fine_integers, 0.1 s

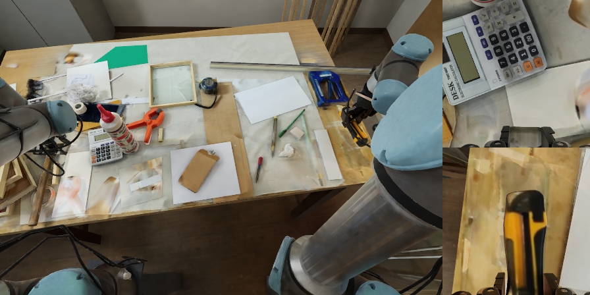R 539 -434 72, 0 0 -100, -29 96 0, 41. L 413 540 73, 0 0 -100, -100 6 0, 35. Camera 65 -13 766, 46 3 -89, 4 -100 -2
53873,-43412,7195,4566,-31065,-68,4149,41320,53967,7336,-21552,22844,-3,3493

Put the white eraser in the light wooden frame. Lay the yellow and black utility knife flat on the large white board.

55722,-41468,9614,4159,-31124,-66,168,42871,52883,9075,-20739,23584,0,1
